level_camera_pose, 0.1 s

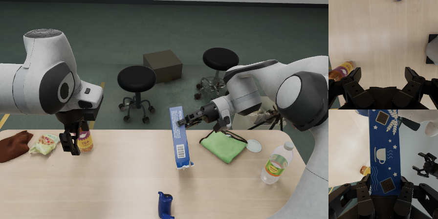R 83 659 611, -92 20 -35, -2 -89 -46, 49. L -227 537 428, 1 100 -2, -3 -2 -100, 85. Camera 839, 2 69 73, 100 -3 0
R521665403408520465498411454049 L443634357501600498497498400085

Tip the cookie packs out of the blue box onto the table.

R531673403416522451491404472049
